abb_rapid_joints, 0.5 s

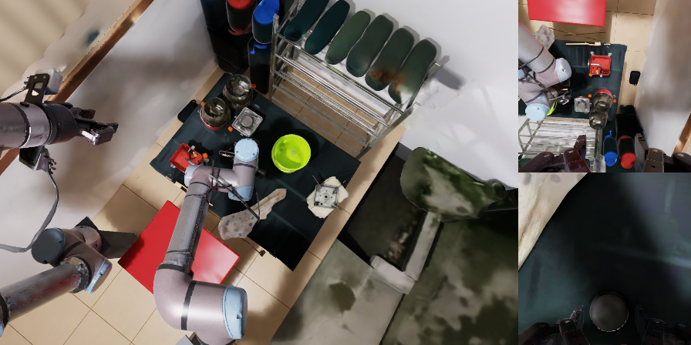R joints -52 -137 -69 -65 90 19, 679 63 16, -1 0 -100, -34 94 0, 62. L joints -77 -75 -70 -98 91 -1, 439 270 612, 45 12 -88, -26 97 0, 60. Camera 508 -178 1299, 15 16 -98, 72 -69 0
T_ROB_R: MoveAbsJ [-51.7,-136.6,-68.9,-65.1,90.5,19.1], vmax, fine, tool0;
T_ROB_R: g_MoveTo 62.0;
T_ROB_L: MoveAbsJ [-77.2,-75.0,-69.5,-98.2,91.3,-1.4], vmax, fine, tool0;
T_ROB_L: g_MoveTo 59.8;

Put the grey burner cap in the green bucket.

T_ROB_R: MoveAbsJ [-51.7,-136.8,-69.2,-64.6,90.5,19.1], vmax, fine, tool0;
T_ROB_R: g_MoveTo 61.8;
T_ROB_L: g_MoveTo 60.3;
